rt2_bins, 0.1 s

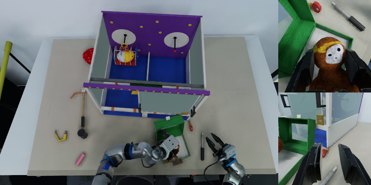R 239 -329 103, 85 53 -1, 53 -85 0, 29. L 205 -163 70, 32 -63 -70, -81 -57 14, 44. Camera 75 -10 1044, 39 1 -92, -2 -100 -1

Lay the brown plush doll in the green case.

0 128 128 128 128 128 128 162 130 125 127 128 129 130 141
